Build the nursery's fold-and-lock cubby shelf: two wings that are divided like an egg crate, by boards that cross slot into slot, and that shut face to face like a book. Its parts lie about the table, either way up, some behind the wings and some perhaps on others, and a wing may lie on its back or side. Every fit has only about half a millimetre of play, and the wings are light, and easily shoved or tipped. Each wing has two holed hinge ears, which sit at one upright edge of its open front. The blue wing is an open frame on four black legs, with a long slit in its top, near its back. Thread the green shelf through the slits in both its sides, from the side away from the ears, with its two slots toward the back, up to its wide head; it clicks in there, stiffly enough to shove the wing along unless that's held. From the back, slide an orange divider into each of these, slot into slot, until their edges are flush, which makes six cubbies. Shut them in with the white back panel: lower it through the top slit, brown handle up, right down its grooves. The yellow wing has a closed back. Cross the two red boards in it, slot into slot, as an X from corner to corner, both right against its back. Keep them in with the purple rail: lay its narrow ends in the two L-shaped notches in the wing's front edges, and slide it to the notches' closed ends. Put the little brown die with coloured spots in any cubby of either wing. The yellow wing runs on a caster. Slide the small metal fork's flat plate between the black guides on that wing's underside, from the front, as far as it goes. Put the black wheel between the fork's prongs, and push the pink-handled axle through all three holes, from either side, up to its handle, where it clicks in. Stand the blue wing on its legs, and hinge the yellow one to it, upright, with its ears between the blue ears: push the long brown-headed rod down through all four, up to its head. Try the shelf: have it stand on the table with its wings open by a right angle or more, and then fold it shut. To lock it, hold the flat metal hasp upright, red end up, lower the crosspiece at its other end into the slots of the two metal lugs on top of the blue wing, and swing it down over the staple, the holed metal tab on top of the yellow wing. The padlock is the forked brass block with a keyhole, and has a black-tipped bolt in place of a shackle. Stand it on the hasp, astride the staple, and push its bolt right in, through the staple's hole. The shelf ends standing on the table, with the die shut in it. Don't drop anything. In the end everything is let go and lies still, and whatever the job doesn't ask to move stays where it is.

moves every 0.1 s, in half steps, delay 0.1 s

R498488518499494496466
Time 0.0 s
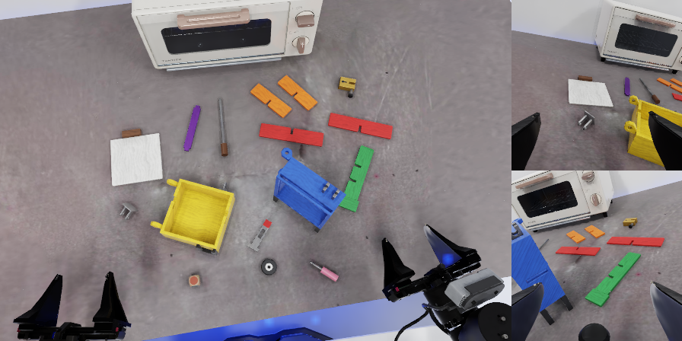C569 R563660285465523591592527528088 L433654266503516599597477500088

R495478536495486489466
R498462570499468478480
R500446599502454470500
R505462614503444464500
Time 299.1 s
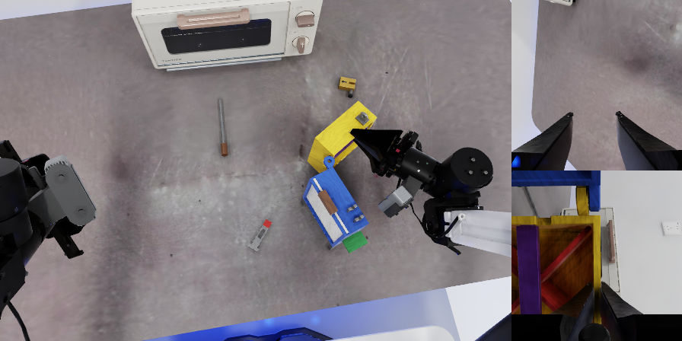C569 R542653329417499555500400499006 L431630301491572568525568431035

L557536552480554542500
L560538551482556542500
L562544549482556542500
L564548547482556540500
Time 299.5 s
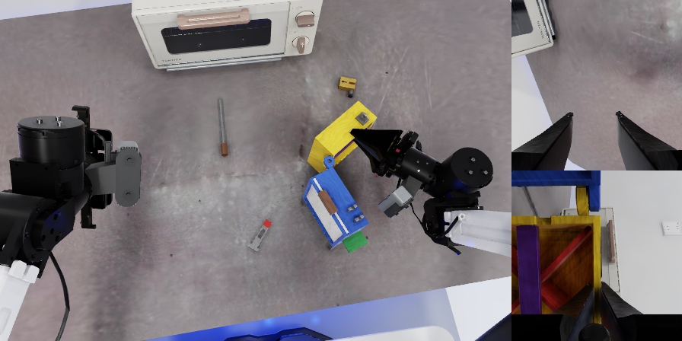C569 R542653329417499555500400499006 L442636312494578563483561423035

L569554542482558540500
L569558538484558540500
L572564534484558540500
L574568534484558540500
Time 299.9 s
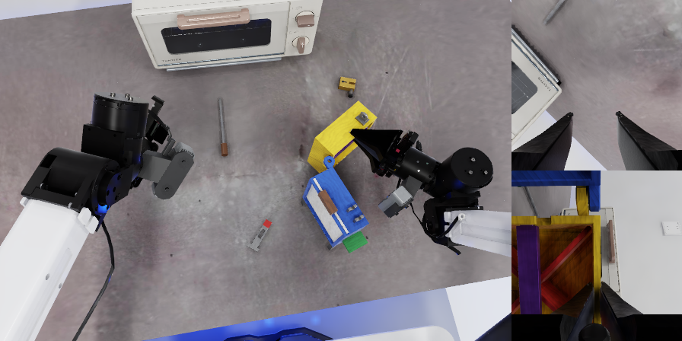C569 R542653329417499555500400499006 L456646321496582557442545432035

L575574530485560538500
L575580525485560538500
L576586521485560538500
L576592519485560538500
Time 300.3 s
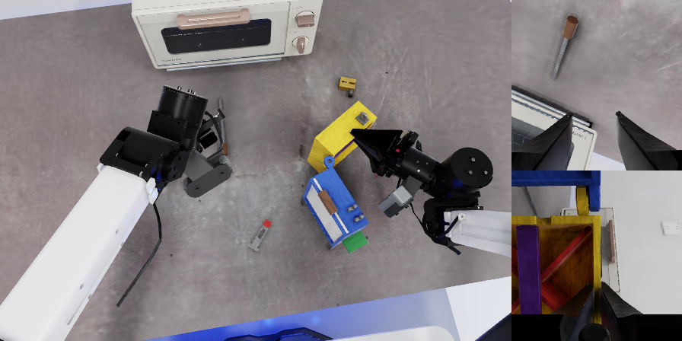C569 R542653329417499555500400499006 L471659328497585552413523456035

L563592513487552533500
L552588507488544529500
L531566506491530519500
L518552502494518513500
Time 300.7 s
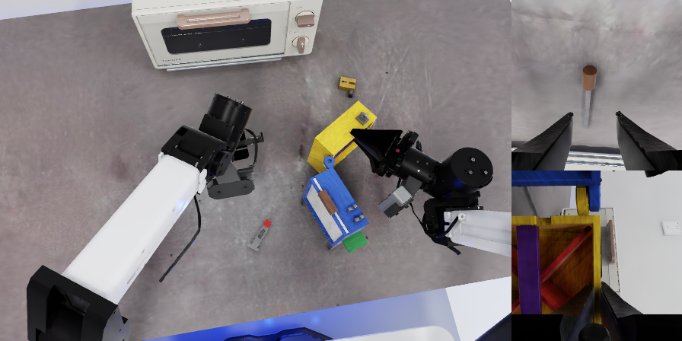C569 R542653329417499555500400499006 L483674332496588548401505484035

L504530499497508508500
L501518496497504504500
L499514494495502503500
L499512492495502503500
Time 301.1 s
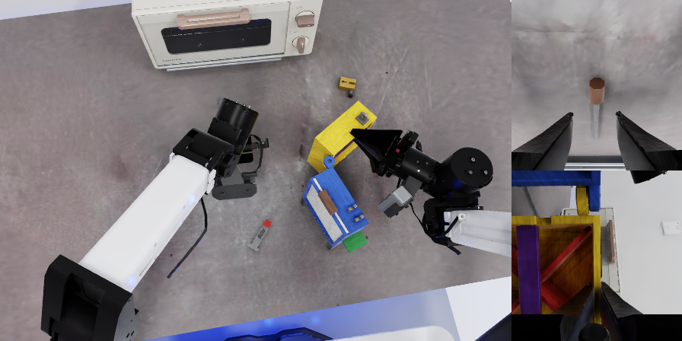C569 R542653329417499555500400499006 L485678333496588548401502489035

L499512492495502503500
L497514492494502503500
L497512492495502503500
L499508494
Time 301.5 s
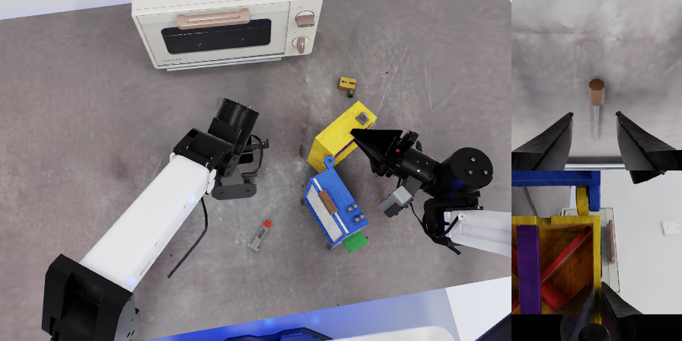C569 R542653329417499555500400499006 L484679332496588547401501490035

L500504498
hold
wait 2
L499512506
L499522510
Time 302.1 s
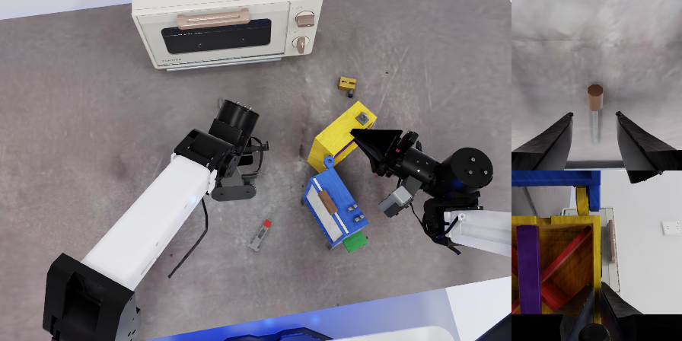C569 R542653329417499555500400499006 L484680332496588546400500490035

L499520508
L497516510
L497514510
L495518509
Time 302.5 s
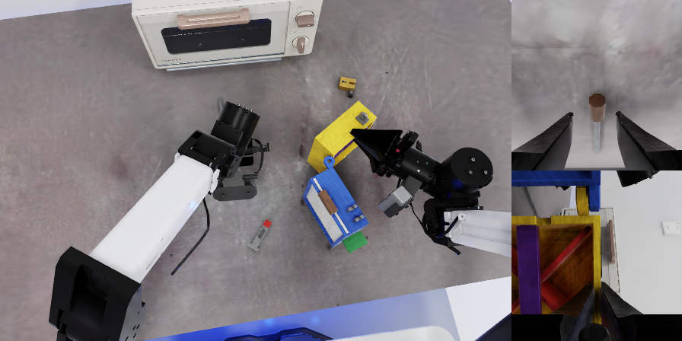C569 R542653329417499555500400499006 L485683333495589546400500491035

L497512506
L497512506
L497512506
L497516506
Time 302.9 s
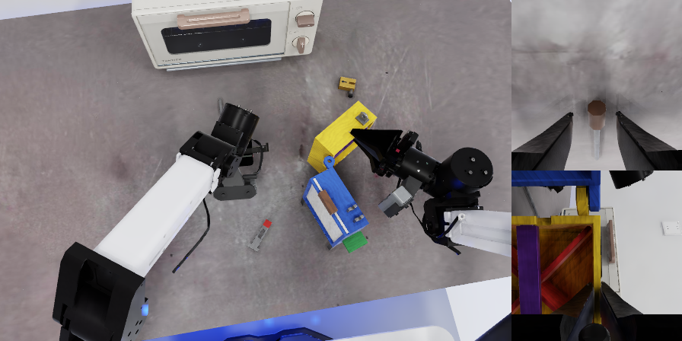C569 R542653329417499555500400499006 L484686334495588546400500490035

L497512506
L497506504
L498502502
L498502502
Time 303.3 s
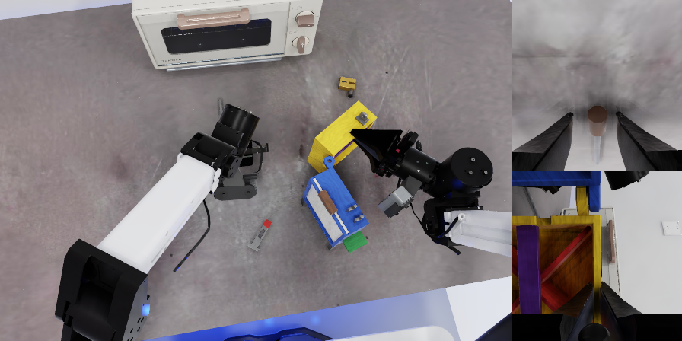C569 R542653329417499555500400499006 L484687334495588547400500490035

L496502501498498500470
L496502501498498500470
L496502499498498500484
L500502500500500498493
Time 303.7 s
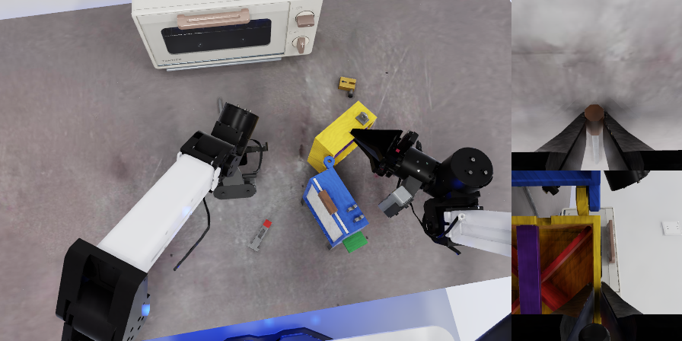C569 R542653329417499555500400499006 L484687335495588547401499490013

L500502500500500498493
L500502498498500500493
hold
hold
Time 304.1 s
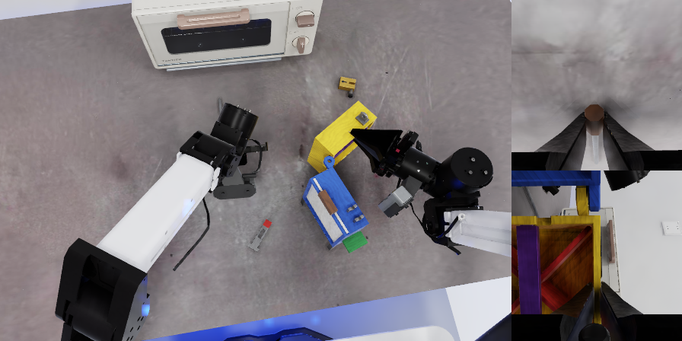C569 R542653329417499555500400499006 L484687335495588547401500490013

hold
hold
L500484498
L502468500
L518438502504488486490
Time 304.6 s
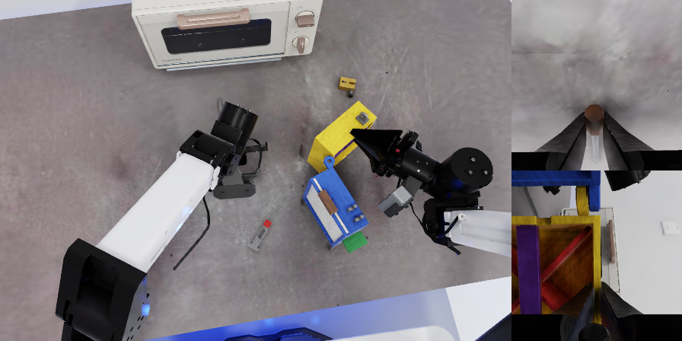C569 R542653329417499555500400499006 L484686334495589545400499490013

L533412509508474473490
L549402509510464457490
L556408502507458450490
L559418498503456448490
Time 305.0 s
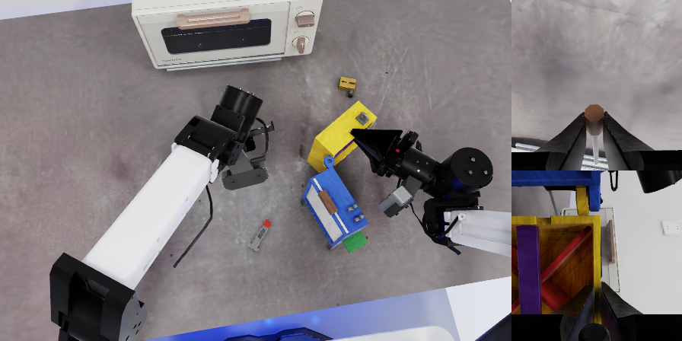C569 R542653329417499555500400499006 L490672335504588548405518474013

L559420496501456446490
L557420494498456443490
L558420492496456443490
L558420490494458443490
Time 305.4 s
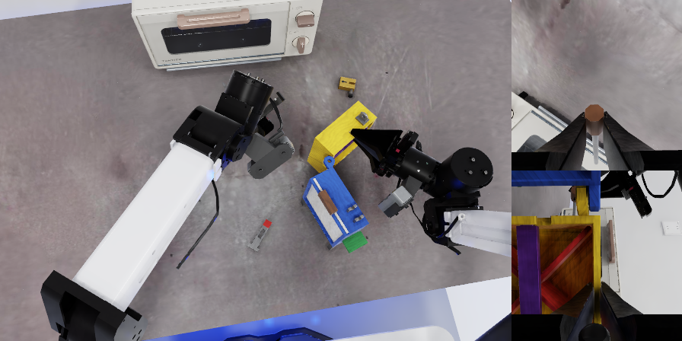C569 R542653329417499555500400499006 L500659335519585550427546450013

L558420486492460442490
L559418484488460440490
L557416482486462440490
L555416479482464441490
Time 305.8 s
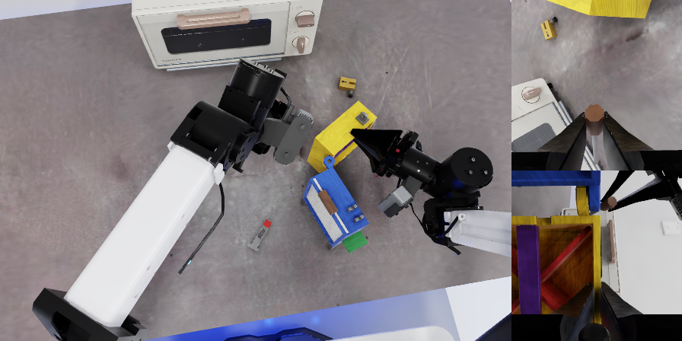C569 R542653329417499555500400499006 L510647332535579550461561431013

L556416477480464441490
L554416473476466440490
L553418469474468440490
L549414466472470442490
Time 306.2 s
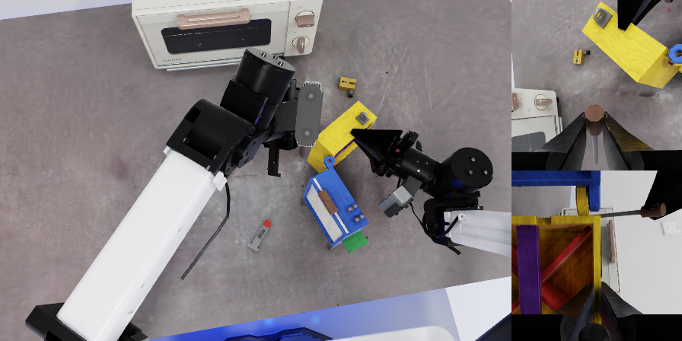C569 R542653329417499555500400499006 L519635327550572548500556417013

L549412466472472442490
L548416462467474443490
L546418460466476443490
L542428461467478447490
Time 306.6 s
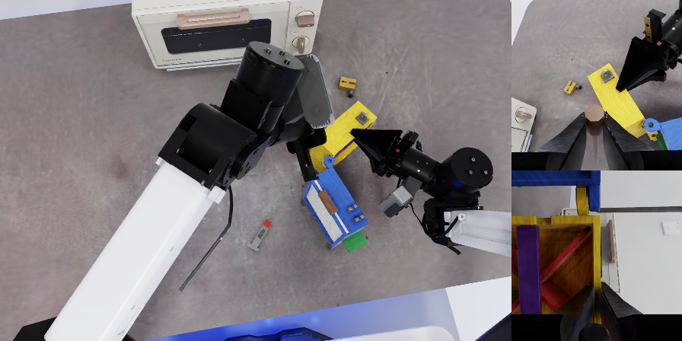C569 R542653329417499555500400499006 L527622320564563544531531410013

L537436463468482451490
L528464472477486462490
L519486478484492472490
L511494491496496483490
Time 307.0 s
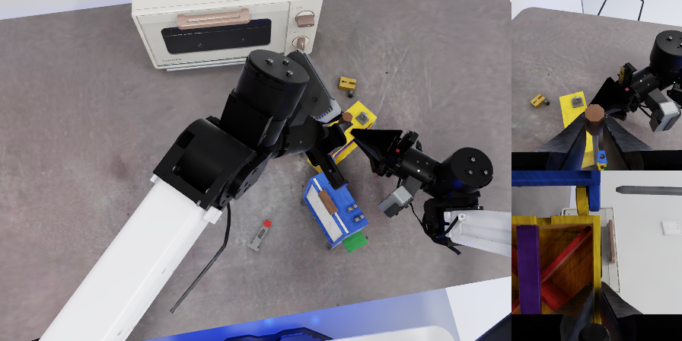C569 R542653329417499555500400499006 L532617313574555539545502411013

L508490499503498490490
L506480503507498493490
L506476503509500495490
L506478501509500495490
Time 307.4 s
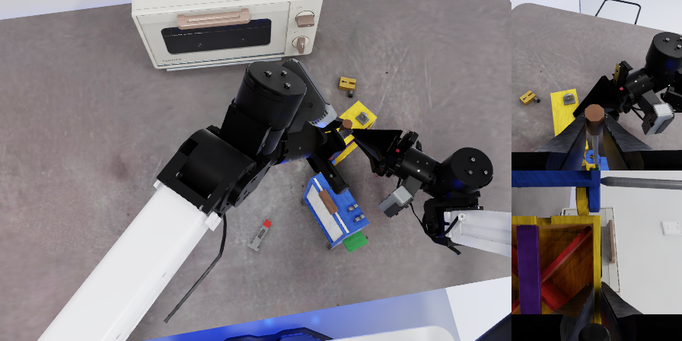C569 R542653329417499555500400499006 L532620313575554538546498411013

L506478501507500495490
L506476501507500495490
L506478501507500495490
L504482501506500497490
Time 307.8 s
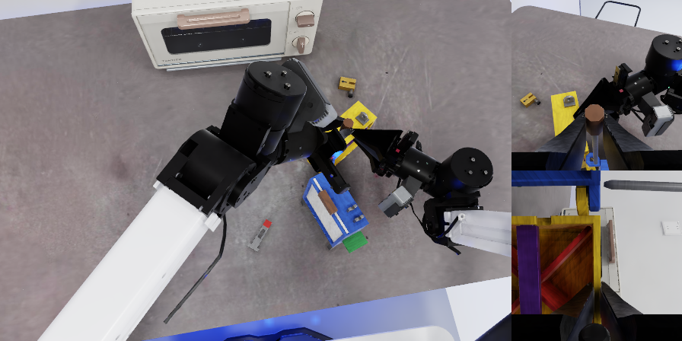C569 R542653329417499555500400499006 L533619313576552538546498411013

L502488502
L500496502
hold
hold
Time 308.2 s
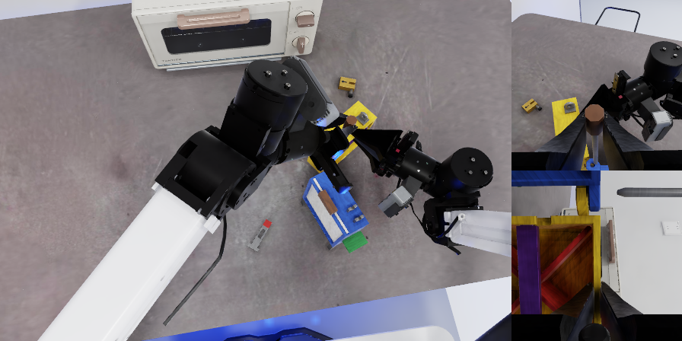C569 R542653329417499555500400499006 L533617313577551539546499411013

hold
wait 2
L500502500
L500506502
L500508502502500498490
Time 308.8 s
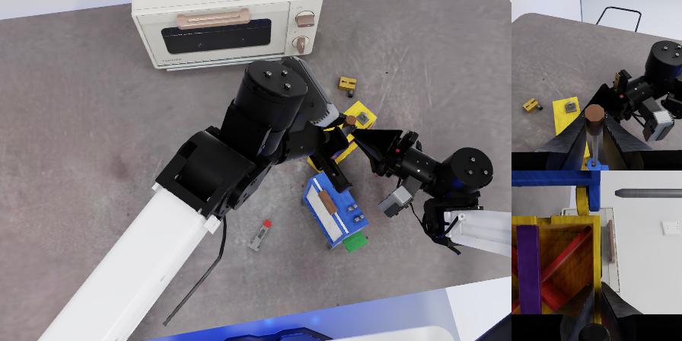C569 R542653329417499555500400499006 L533617313577551540546500411013

L498510502
L500504502
hold
hold
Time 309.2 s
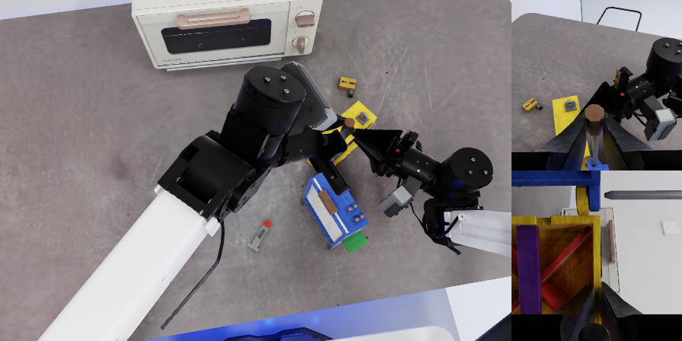C569 R542653329417499555500400499006 L533619313577550540546500411013

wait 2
L498500502
L496500501
L496500501
hold
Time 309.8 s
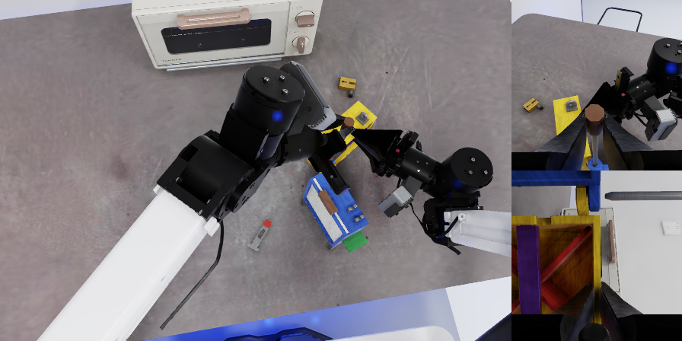C569 R542653329417499555500400499006 L533619313577550540546500411013

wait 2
L502502500
L502506500
L500508500
L500508500
